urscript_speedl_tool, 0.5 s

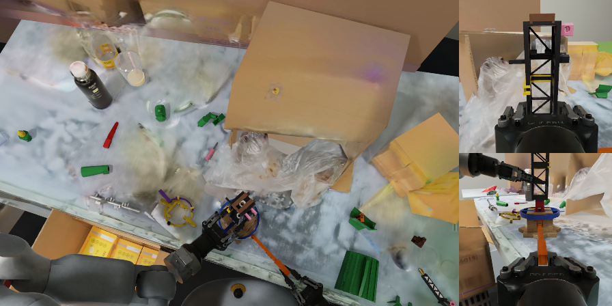R 161 1119 42, -66 25 71, 73 2 68, 16. L 32 1003 190, 71 27 65, 68 1 -74, 46. Camera 1158, 0 94 34, 100 0 0

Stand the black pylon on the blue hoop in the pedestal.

speedl(in_tool([0.000, 0.000, 0.000, 0.00, 0.00, 0.00]), a=5) # right
rq_move(255) # right
speedl(in_tool([-0.023, 0.001, 0.007, 0.00, 0.00, 0.00]), a=5) # left
rq_move(255) # left
